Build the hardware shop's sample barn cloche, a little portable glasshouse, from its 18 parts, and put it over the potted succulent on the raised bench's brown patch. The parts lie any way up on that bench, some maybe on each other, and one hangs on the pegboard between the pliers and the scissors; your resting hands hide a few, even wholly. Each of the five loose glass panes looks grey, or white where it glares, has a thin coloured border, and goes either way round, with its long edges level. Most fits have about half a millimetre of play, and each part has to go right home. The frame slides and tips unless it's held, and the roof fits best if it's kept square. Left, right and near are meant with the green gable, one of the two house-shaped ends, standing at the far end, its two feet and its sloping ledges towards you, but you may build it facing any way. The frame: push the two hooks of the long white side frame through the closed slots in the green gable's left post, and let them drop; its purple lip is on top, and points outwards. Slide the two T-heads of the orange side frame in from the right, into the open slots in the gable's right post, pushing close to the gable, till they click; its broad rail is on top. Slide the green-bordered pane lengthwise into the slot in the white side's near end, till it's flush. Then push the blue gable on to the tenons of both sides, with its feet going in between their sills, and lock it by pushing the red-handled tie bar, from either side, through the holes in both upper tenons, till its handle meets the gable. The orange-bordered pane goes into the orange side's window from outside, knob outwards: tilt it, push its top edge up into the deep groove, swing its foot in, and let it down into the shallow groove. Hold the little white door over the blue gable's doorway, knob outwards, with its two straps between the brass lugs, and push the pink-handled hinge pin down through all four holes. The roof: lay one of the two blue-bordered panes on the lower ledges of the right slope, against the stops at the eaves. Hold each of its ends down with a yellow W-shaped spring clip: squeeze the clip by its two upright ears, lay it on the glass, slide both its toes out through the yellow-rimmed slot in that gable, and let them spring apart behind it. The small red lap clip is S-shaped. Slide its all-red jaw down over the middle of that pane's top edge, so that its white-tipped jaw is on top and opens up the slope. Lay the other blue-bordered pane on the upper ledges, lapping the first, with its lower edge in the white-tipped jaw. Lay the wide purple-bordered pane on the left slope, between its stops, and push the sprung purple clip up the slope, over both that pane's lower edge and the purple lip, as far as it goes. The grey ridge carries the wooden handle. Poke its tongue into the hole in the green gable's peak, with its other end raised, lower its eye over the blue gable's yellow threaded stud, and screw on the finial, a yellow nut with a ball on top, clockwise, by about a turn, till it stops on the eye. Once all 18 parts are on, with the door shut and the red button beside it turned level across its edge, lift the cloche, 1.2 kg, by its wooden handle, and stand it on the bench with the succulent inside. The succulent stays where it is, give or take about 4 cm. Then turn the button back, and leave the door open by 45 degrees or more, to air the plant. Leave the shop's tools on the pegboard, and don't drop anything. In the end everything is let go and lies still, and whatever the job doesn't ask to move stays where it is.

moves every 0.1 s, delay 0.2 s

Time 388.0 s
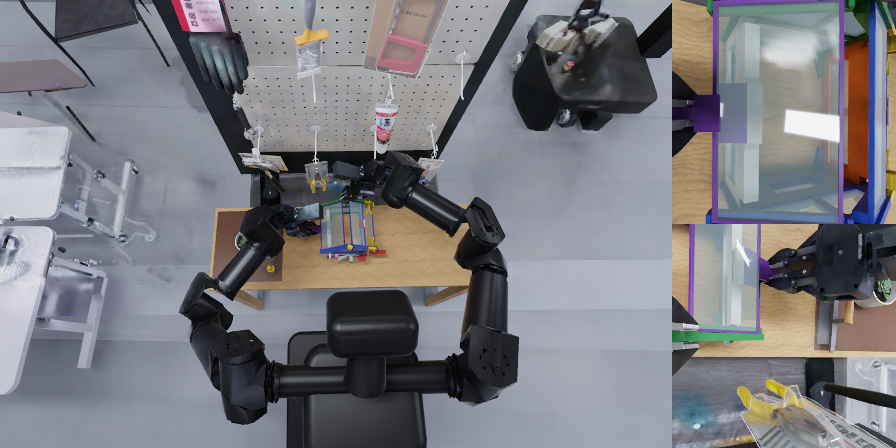C572 R506786368450587497494500600008e584715305 L482808345551586503506499400009e418745268

R499502498 L510493501
R499502498 L505496501
R499502498 L504497501
R499502498 L504497501
